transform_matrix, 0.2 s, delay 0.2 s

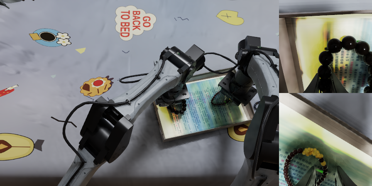R 359 -298 54, -3 1 -100, -70 -71 2, 24. L 348 -92 58, 1 3 -100, 21 -98 -2, 14. Camera -1 2 873, 43 -1 -91, 0 -100 0
right matrix: 0.713 -0.701 -0.029 0.359 -0.701 -0.713 0.007 -0.298 -0.025 0.016 -1.000 0.054; gripper: 0.024
left matrix: 0.979 0.206 0.006 0.348 0.206 -0.978 0.025 -0.092 0.011 -0.023 -1.000 0.058; gripper: 0.014

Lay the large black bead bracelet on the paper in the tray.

right matrix: 0.648 -0.761 -0.008 0.356 -0.761 -0.648 0.000 -0.319 -0.005 0.006 -1.000 0.107; gripper: 0.039
left matrix: 0.978 0.210 -0.021 0.342 0.210 -0.977 0.026 -0.090 -0.015 -0.030 -0.999 0.051; gripper: 0.042
